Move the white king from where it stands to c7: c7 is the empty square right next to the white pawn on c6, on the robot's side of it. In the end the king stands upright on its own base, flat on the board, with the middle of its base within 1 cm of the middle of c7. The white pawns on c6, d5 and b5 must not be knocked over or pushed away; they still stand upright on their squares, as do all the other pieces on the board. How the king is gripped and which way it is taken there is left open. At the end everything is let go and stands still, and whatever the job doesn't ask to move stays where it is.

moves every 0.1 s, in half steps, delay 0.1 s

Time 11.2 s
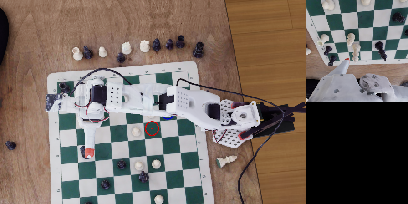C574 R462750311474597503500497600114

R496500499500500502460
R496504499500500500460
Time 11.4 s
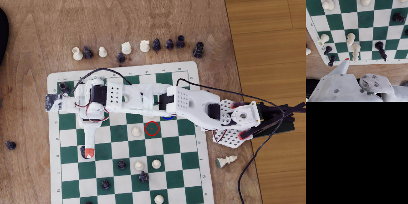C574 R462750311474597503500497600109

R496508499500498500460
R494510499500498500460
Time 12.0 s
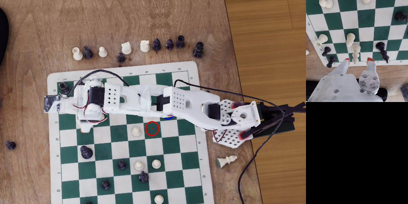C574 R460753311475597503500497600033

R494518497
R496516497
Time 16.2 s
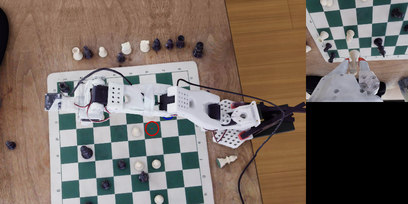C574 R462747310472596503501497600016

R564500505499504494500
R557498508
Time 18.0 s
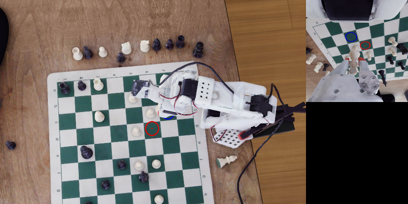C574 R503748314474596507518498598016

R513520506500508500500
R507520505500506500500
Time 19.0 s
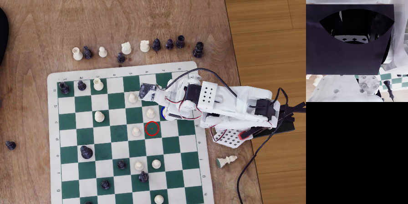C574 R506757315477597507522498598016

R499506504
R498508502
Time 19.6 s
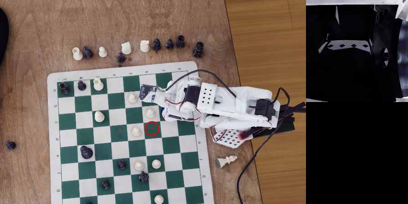C574 R506759315476597507522498598016

hold
hold
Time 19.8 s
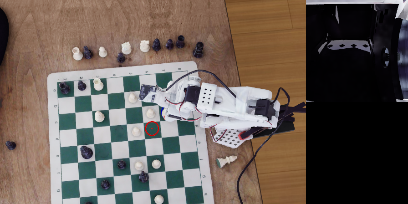C574 R506759315476597508522498598016

hold
hold
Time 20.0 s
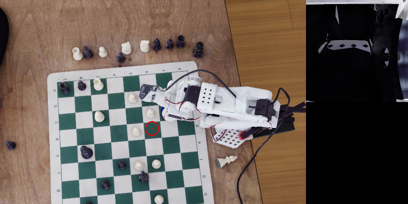C574 R506759315476597508522498597016

hold
R503502504
R505506507
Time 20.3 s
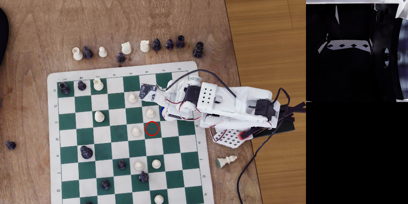C574 R506759315476597508523498597016

R505506505500500498500
R502506500
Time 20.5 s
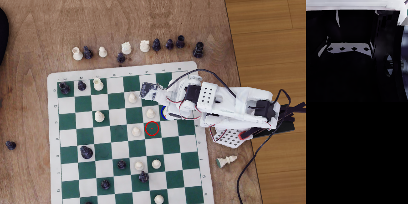C574 R507760316477597508525498597016

R500508500
R500510500
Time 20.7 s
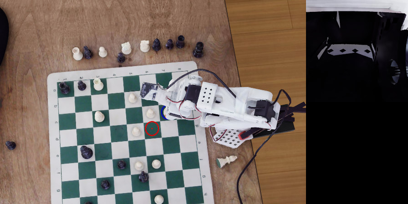C574 R507761316477597508525498597016

R500508500
R502506500
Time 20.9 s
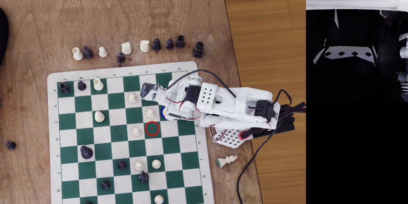C574 R506761316475597509525498597016

hold
hold
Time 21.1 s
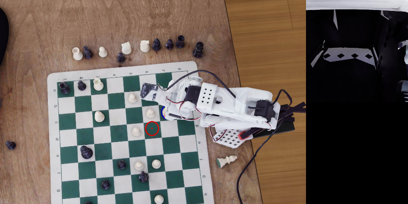C574 R506762316475596509525498597016

hold
R500500500500500500514
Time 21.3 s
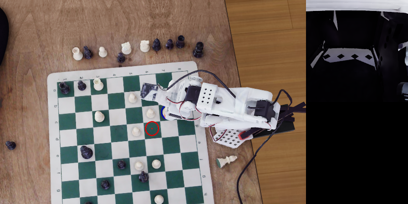C574 R506762316475597509524497597016

R502500500500500500514
R501500504502500500510
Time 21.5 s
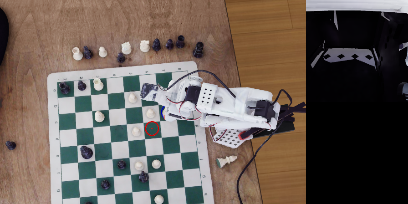C574 R506762316475597509524497597024

R501498506
R501488504
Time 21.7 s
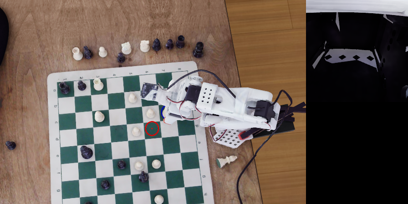C574 R507762317476597509524497597029

R501476504
R502456502
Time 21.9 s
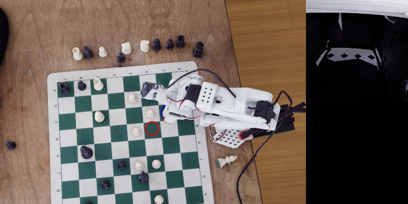C574 R507761317477597509524497597029

R498440502
R498436502
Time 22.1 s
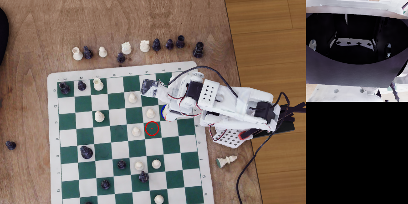C574 R507756317477597509524497597029

R500436500
R500462500
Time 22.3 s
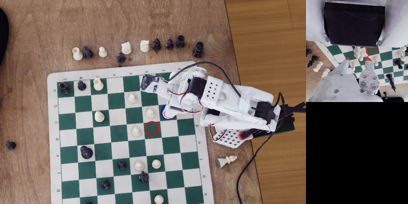C574 R507749318474596510525496597029

R500490500
hold
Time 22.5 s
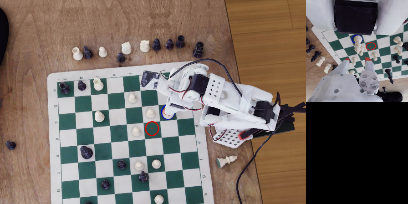C574 R506746318473596511525496597029

hold
hold
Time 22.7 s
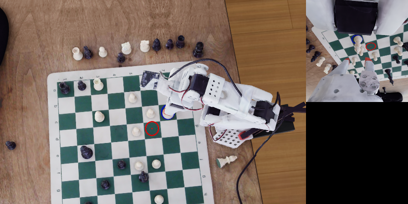C574 R506746318473596511525496597029

hold
hold
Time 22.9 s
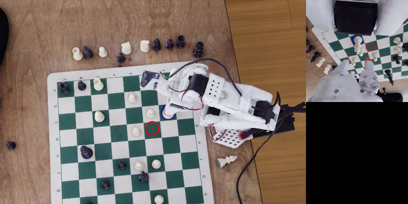C574 R506746318474596510525496597029

hold
hold
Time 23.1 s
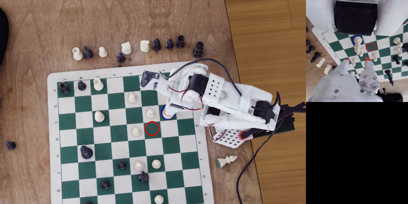C574 R506746318474596510525496597029

hold
hold
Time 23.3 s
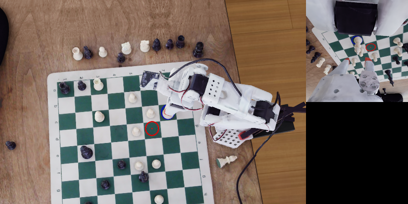C574 R506746318474596510525496597029

hold
hold
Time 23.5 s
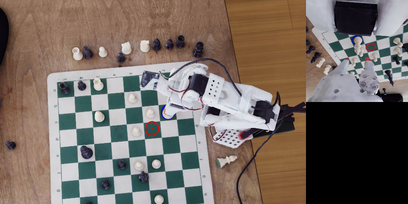C574 R507746318474596510525496597029

hold
hold
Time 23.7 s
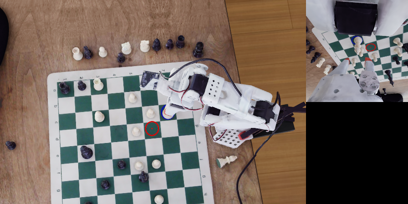C574 R507746318474596510525496597029

done
